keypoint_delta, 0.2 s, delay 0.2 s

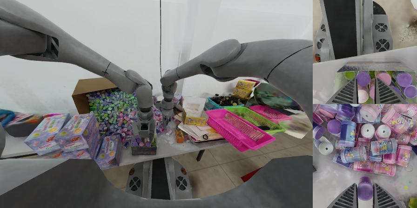R 80 518 536, 0 100 0, 55 0 83, 28. L -55 475 354, -1 100 1, -100 -1 -3, 31. Base. Camera 603, 0 50 86, 100 0 0

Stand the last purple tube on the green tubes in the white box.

R484447437510500500492501499 L443467511489501489508501508 B500500500
